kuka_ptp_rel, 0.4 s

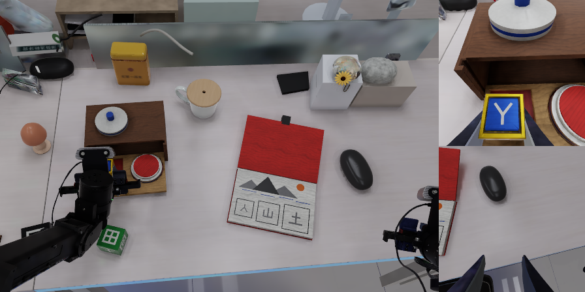R joints -38 55 51 -49 -18 -22, 233 -430 170, 63 -14 -77, -21 -98 0, 39. L joints -18 101 44 24 -20 -12, 437 204 51, 85 5 -53, 5 -100 -2, 38. Camera 30 15 865, 49 -9 -86, -7 -100 7

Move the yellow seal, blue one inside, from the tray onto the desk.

R: GRIP(40.2)
L: PTP_REL {A1 0.06, A2 -0.09, A3 0.09, A4 -0.41, A5 0.32, A6 -0.38}
L: GRIP(0.0)
